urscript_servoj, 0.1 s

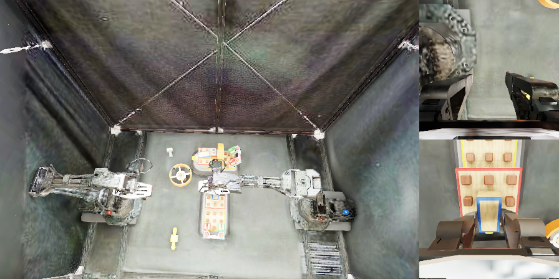R joints -5 23 -13 0 79 86, 40 2 137, -1 -1 -100, 2 100 -1, 31. L joints 1 -44 43 0 90 -90, -2 334 200, 0 -1 -100, 0 -100 1, 46. Camera -219 19 1228, 44 2 -90, 3 -100 0
servoj([-0.0939, 0.4097, -0.2304, -0.0026, 1.3780, 1.5092]) # right
rq_move(107) # right
servoj([0.0216, -0.7692, 0.7492, -0.0042, 1.5730, -1.5674]) # left
rq_move(36) # left

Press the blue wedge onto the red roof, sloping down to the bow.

servoj([-0.0937, 0.4188, -0.2126, -0.0040, 1.3582, 1.5096]) # right
rq_move(255) # right
rq_move(34) # left
